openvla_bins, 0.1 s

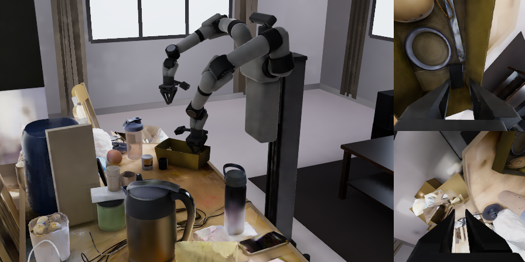R -141 -149 2254, 0 94 33, -36 31 -88, 21. L 3 92 2061, 4 82 57, 47 -52 71, 38. Camera 845, 0 -94 -34

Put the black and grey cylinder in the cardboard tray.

128 128 128 128 128 128 60 121 122 117 128 128 128 110
